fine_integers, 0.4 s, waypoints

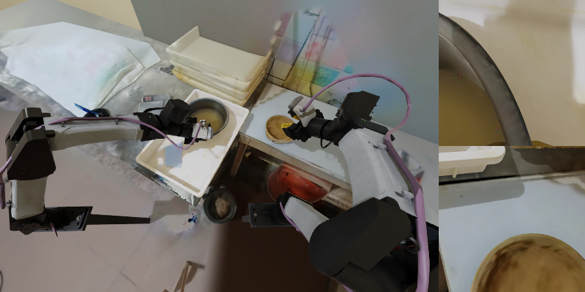R 297 -438 179, 70 38 -61, 65 -69 32, 44. L 313 -134 65, 21 -73 -65, -92 9 -39, 8. Camera -24 -175 609, 46 -2 -89, -2 -100 1
29674,-43807,17851,-25030,-12270,-13675,4395,31333,-13420,6457,15875,-20651,11080,774

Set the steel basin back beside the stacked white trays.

29689,-43800,17874,-25036,-12266,-13676,4386,31632,-13771,5226,15690,-21086,11425,4990
